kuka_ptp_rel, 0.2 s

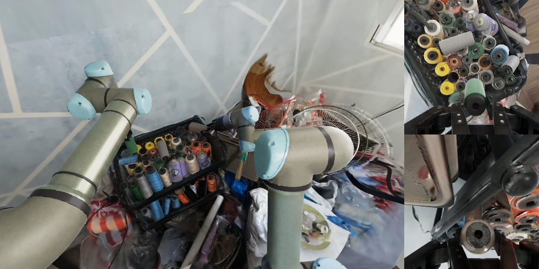R joints 88 -58 100 -165 -50 -44, 714 -15 141, 42 64 -64, -83 55 1, 49. L joints 79 -84 86 -94 -90 -95, 560 331 302, 2 0 -100, -100 9 -1, 36. Camera -50 47 905, 69 -4 -72, -10 -99 -3

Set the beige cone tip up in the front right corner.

R: PTP_REL {A1 0.13, A2 -3.06, A3 -0.52, A4 5.59, A5 -1.39, A6 -1.66}
R: GRIP(8.2)
L: GRIP(0.3)
